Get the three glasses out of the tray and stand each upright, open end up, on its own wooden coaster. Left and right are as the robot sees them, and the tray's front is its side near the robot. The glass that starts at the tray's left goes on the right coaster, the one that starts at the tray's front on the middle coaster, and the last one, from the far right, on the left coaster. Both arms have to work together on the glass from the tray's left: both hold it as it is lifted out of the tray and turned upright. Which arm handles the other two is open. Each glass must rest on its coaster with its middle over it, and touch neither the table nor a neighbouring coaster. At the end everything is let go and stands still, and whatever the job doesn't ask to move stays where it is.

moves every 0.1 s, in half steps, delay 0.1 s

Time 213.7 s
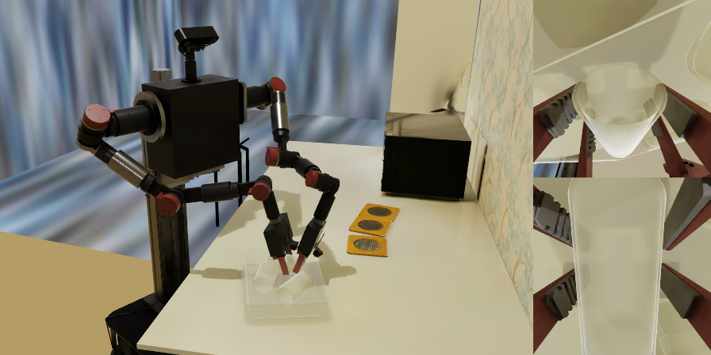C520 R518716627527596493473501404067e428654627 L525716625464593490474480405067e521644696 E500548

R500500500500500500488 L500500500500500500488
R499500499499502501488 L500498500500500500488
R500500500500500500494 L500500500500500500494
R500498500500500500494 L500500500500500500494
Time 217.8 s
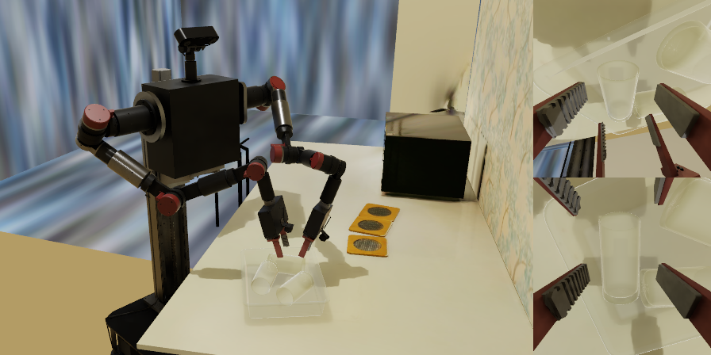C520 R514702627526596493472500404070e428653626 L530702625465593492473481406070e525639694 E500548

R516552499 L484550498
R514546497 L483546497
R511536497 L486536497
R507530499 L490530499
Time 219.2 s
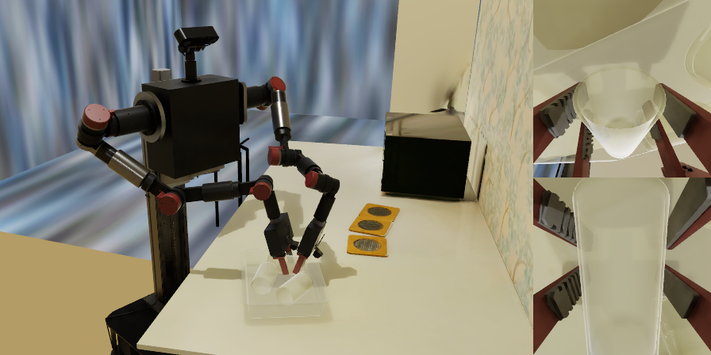C520 R518716627526596493473501404067e429653627 L525716625464593492474481405066e523642695 E500548

R500500500500500500488 L500500500500500500488
R500500500500500500488 L500500500500500500488
R499500499500500500494 L500500500500500500494
R500498500500500500494 L500498500500500500494
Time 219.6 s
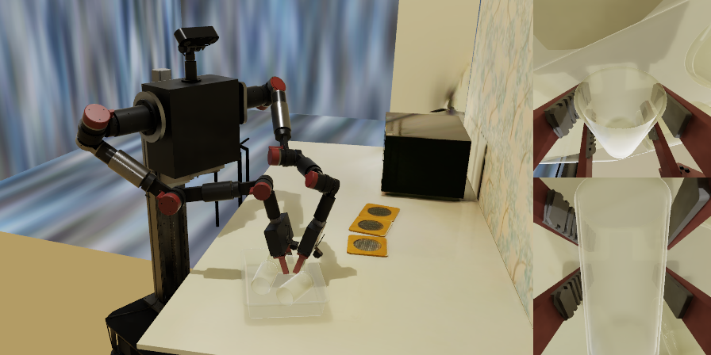C520 R518716627526596493473501404061e429653627 L525716625464593492474481405062e523642695 E500548

R500500500500500500494 L500500500500500500494
R500500500500500500504 L500500500500500500504
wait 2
R500490500 L500492500
R500482500 L500482500
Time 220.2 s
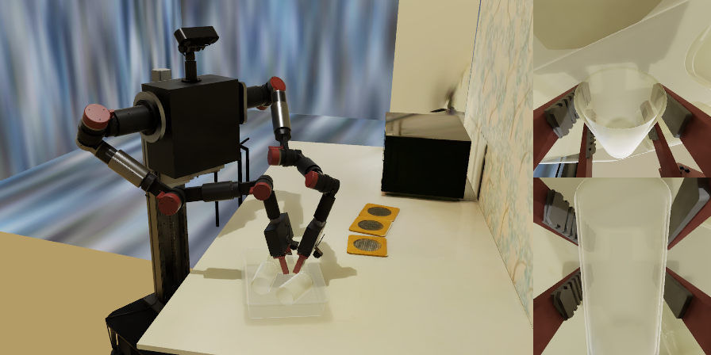C520 R518716627526596493473500404061e429652627 L525715625464593492474481405062e523642695 E500548

R500462500 L500462500
R500446500 L501446501
R506426497499500496500 L504424499497500497500
R510410496497500491500 L507410496497500494500
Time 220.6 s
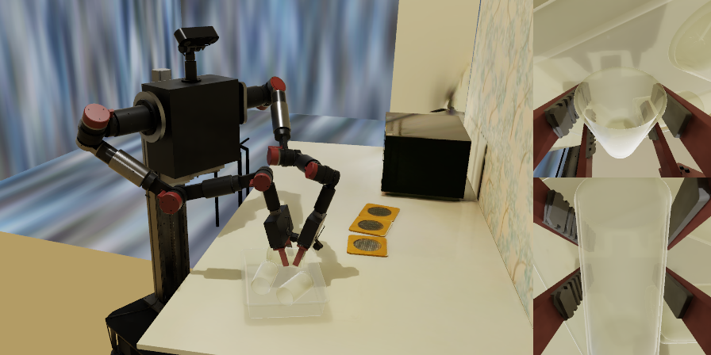C520 R518707627526596493473500404061e430651626 L525707625465593491474481405062e522642695 E500548

R523412492493500482500 L521408490494502483500
R533420488490502473500 L534412486492502472500
R540434486490502467500 L540424486489502466500
R544448485488502465500 L541436485488502465500e510502504
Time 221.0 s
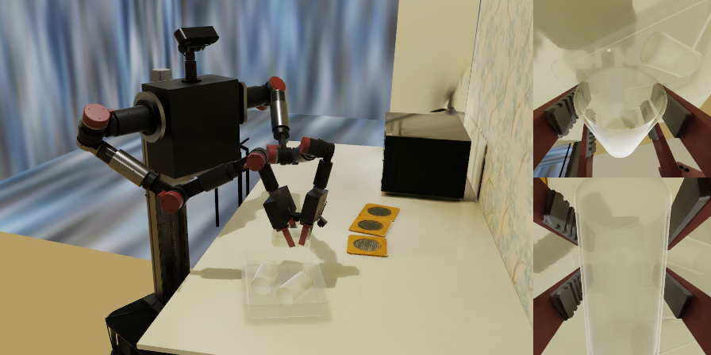C520 R524689624541590488472500404061e430652625 L531687622479597487470481407062e521640693 E500548

R544454485486502463500 L538444485489502463500e514502506
R543456483488502465500e476524487 L540446486489502463500
R540458483488500465500e476522487 L538446485488502465500
R543456483486500463500 L538444485486500463500
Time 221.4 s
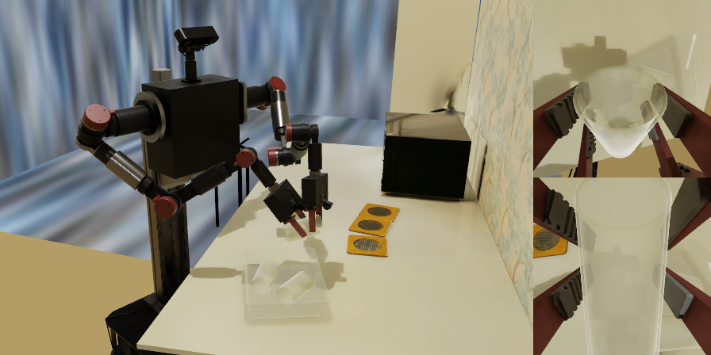C520 R534678621563575479470499405061e425656624 L540675619506597478462482409062e523640693 E500548

R543456483488502465500 L537446486488502462500
R543456486488502465500 L535446488489502463500
R541456485488500465500 L534446486488502465500
R538458485486500466500 L533448488488500465500
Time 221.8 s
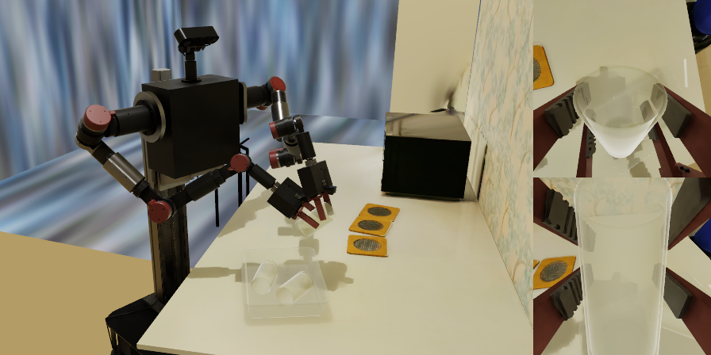C520 R543669618581552473468499405061e421660623 L548664616532590469457485411062e525640694 E500548

R540458486488502465500 L531450489489502466500
R538458485489502466500 L531452489489502466500
R537460486489502469500 L528454489488502467500
R534460489488500470500 L527456488489502469500
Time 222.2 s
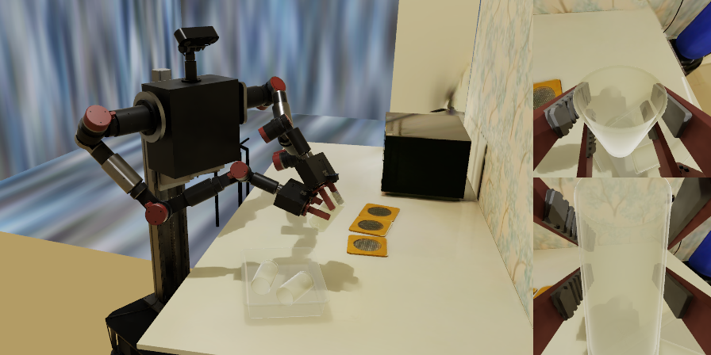C520 R552659614591524467467499406061e418662623 L555652613555574461452490413062e528641695 E500548

R528468489489500474500 L523462492492502474500
R526472492492502477500 L518468493492502477500
R521476493493502479500 L517472494493502479500e489514506
R520476495492500483500 L516474493495500480500e482516504
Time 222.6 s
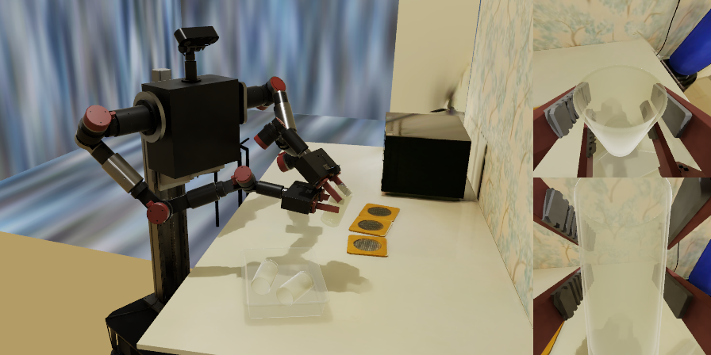C520 R557653612594507466466500406061e419662624 L559646611565562456449493414062e531641697 E500548

R518480496494500486500 L513480496496500484500
R516482496494500486500 L511480494494500486500
R514484497493500487500 L511482497496500487500
R513484496493502490500 L510482496496500487500e482516504
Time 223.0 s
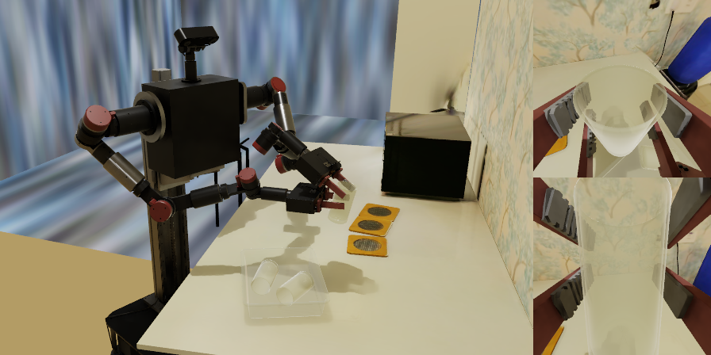C520 R561649611594495465465501406061e420661626 L562642610572552454448496415062e529644698 E500548

R513484496494502489500 L510482496496502487500e474522505
R514482497494500489500 L509486497494502489500
R514480494492500489500 L510484499494500489500
R514484494493500487500 L511482497496500487500
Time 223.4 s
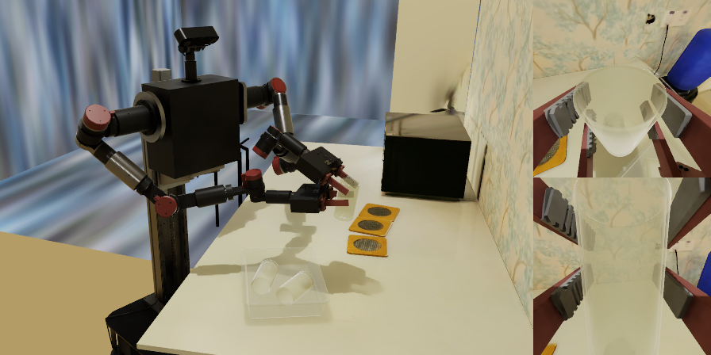C520 R563646610593486465465501406062e424658625 L564639610576544452447498415062e527647699 E500548

R513484496494502489500 L510484496496500487500e482514504
R513484496494502489500 L510484496496500487500e474518505
R511486497494500491500 L507486499497500491500
R510484499496500493500 L504488499497500494500
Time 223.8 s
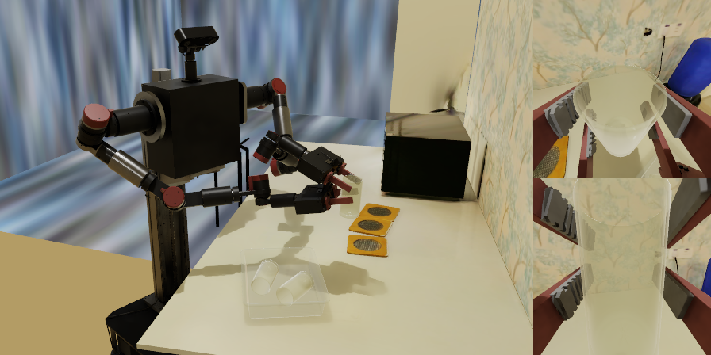C520 R566643609591477465464502407062e428654622 L566636609579536451447501415062e525649700 E500548

R506492497497500494500 L504492499497500494500
R503494503 L503494500e477514503
Re501498513 Le475512503
Re500500514
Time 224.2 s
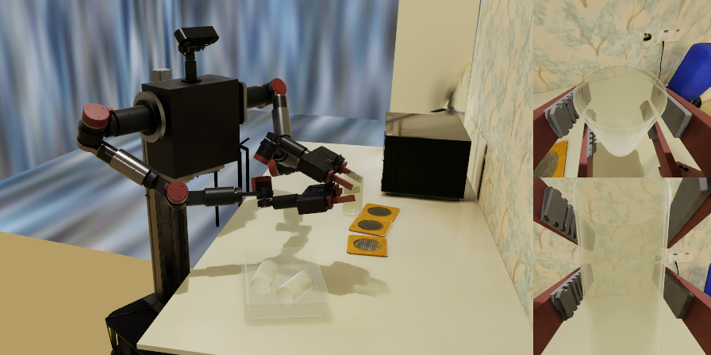C520 R567642609590474465465501407062e430652622 L567634609580533450447501415062e524650701 E500548

hold
hold
hold
hold
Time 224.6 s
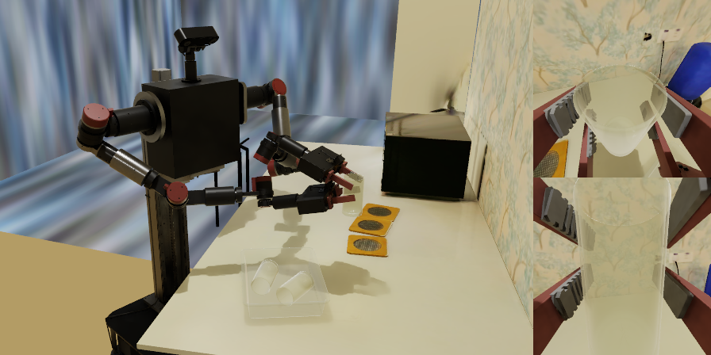C520 R567642609590474465465501407062e430652623 L567634609580533450447501415062e523650701 E500548

R500500500499502499514
R500500500497502500509
R500500500500500500505
hold
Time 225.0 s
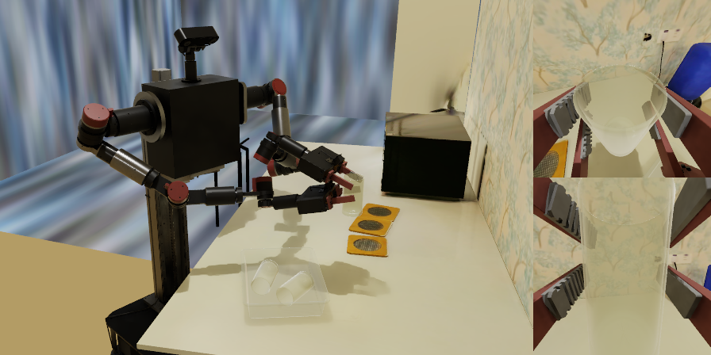C520 R567641610590473465464500407070e431651624 L567634609580533450447501415062e523651701 E500548

hold
hold
hold
hold
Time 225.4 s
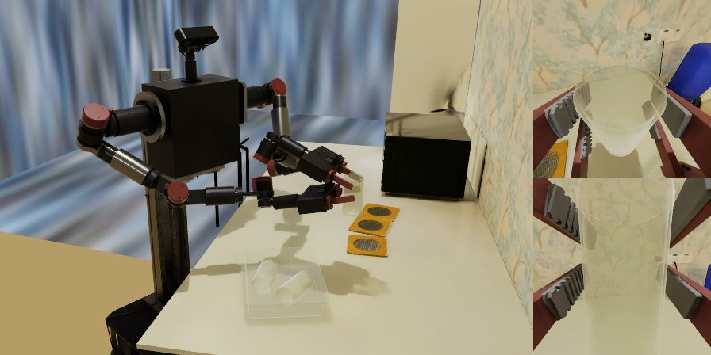C520 R567642609590473465464500407070e430652624 L567634609580533450447501415062e523651701 E500548

R494502503
R487502504
R472508511
R459514515 Le480508500
R438520511 L506508514500496500500e476516507
